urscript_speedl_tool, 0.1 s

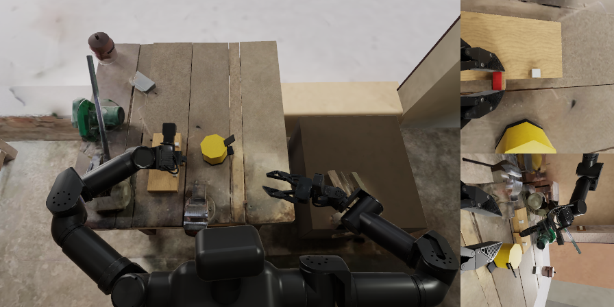R 133 1032 344, -92 24 32, 33 0 94, 45. L -228 1169 491, 1 94 35, 100 0 -2, 32. Camera 1265, 0 91 41, 100 0 0

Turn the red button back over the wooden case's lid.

speedl(in_tool([0.000, 0.000, 0.000, 0.00, 0.00, 0.00]), a=5) # right
rq_move(142) # right
speedl(in_tool([0.000, 0.000, 0.000, -0.02, 0.00, 0.02]), a=5) # left
rq_move(194) # left
